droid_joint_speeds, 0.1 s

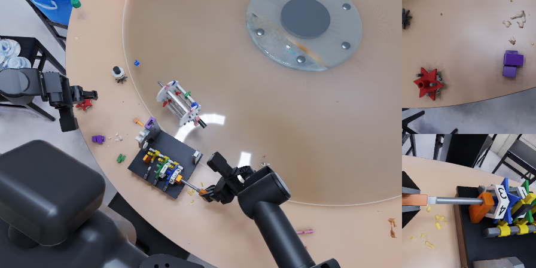R joints -56 -72 84 -121 -37 41 61, 224 -207 113, -45 47 -76, 86 1 -51, 14. L joints -64 98 -96 -137 -42 5 -65, 277 386 144, 21 21 -95, -67 74 2, 106. Camera 162 -221 1010, 26 16 -95, 52 -85 0

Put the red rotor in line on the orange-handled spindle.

[0.00, 0.00, 0.00, 0.00, 0.00, 0.00, 0.00, 1.00, 0.06, -0.14, -0.15, 0.34, 0.34, 0.52, 0.19, 0.01]
